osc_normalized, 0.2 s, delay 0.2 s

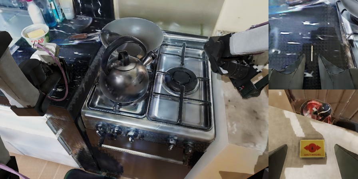R 380 -391 38, 14 -90 -42, -99 -15 -1, 87. L 456 296 29, 98 -13 -13, -13 -99 0, 24. Camera -77 -4 549, 63 4 -77, 4 -100 -2

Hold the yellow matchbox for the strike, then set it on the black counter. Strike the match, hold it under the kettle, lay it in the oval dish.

[0.001, 0.000, -0.032, 0.000, 0.000, 0.000, -1.00, 0.003, -0.001, -0.027, 0.000, 0.000, 0.000, 0.45]
